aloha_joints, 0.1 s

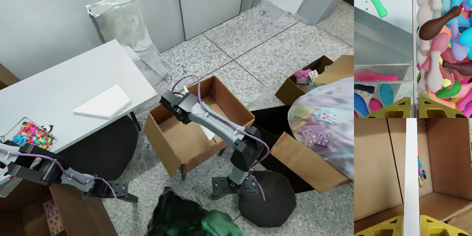R joints 48 99 94 -77 34 20, 296 -121 218, 48 -30 -82, 31 -82 48, 9. L joints 72 97 91 -69 3 14, 122 652 195, 13 23 -97, 85 -53 -1, 2. Camera -127 -48 988, 46 0 -89, -3 -100 -2
[1.253, 1.694, 1.592, -1.209, 0.056, 0.236, 0.02, 0.835, 1.736, 1.643, -1.351, 0.594, 0.343, 0.10]

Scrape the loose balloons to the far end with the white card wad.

[1.253, 1.694, 1.592, -1.209, 0.056, 0.236, 0.00, 0.833, 1.745, 1.643, -1.338, 0.586, 0.335, 0.00]
